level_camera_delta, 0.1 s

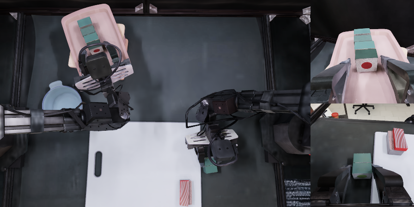R 198 708 -90, 11 57 -81, -99 1 -13, 36. L -145 592 237, -34 24 91, 94 0 34, 51. Camera 728, 4 99 14, 100 -4 0

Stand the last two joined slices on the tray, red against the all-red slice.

R499488501500500500464 L501494495500500500501
